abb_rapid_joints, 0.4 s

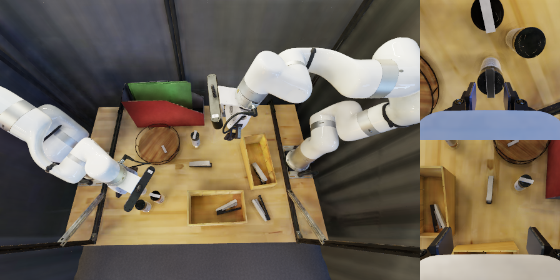R joints 169 26 -174 59 6 69 -8, 10 -130 389, -3 28 -96, 100 4 -2, 89. L joints -36 -29 8 23 6 52 -4, -130 276 150, 2 1 -100, -89 46 -1, 38. Camera -328 -60 1002, 43 -1 -90, -4 -100 0
T_ROB_R: MoveAbsJ [168.9,26.5,-173.6,59.3,6.1,69.2,-7.6], vmax, fine, tool0;
T_ROB_R: g_MoveTo 88.8;
T_ROB_L: MoveAbsJ [-36.0,-29.1,8.2,23.3,6.0,52.3,-3.8], vmax, fine, tool0;
T_ROB_L: g_MoveTo 38.1;

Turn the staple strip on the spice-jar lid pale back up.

T_ROB_L: MoveAbsJ [-40.5,-22.6,5.6,29.3,12.5,59.0,9.6], vmax, fine, tool0;
T_ROB_L: g_MoveTo 48.6;
